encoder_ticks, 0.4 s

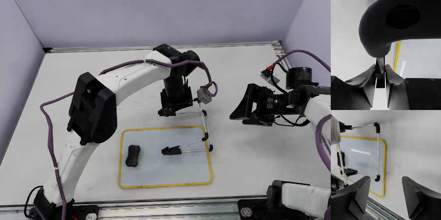R joints -10 68 45 -38 -38 7, 254 -237 127, 47 54 -70, 6 -81 -59, 52. L joints -46 137 125 -73 5 41, 330 -16 65, 0 -14 -99, -100 -5 1, 13. Camera -125 -4 719, 58 0 -82, -3 -100 -2
1938,2826,2555,1621,1620,2129,52,1528,3605,3466,1222,2109,2518,13

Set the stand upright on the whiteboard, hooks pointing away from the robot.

1938,2826,2555,1621,1620,2129,52,1454,3610,3500,1153,2158,2881,0
